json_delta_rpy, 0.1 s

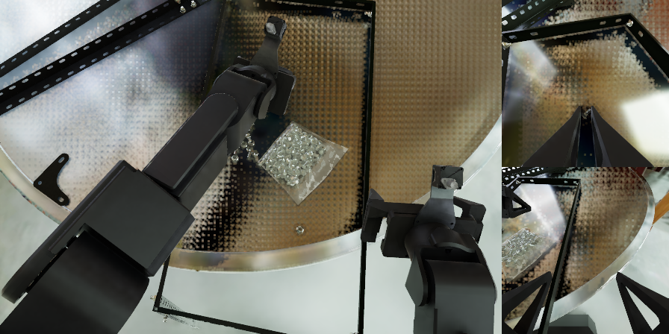R 449 -232 51, 79 0 -62, -1 -100 -2, 99. L 678 -35 13, 67 -27 -69, -38 -93 0, 15. Camera 264 -45 607, 38 7 -92, 6 -100 -5

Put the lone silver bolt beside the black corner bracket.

{"left": {"position": {"x": 2.7, "y": 0.5, "z": 7.8}, "grip": 0.00}}
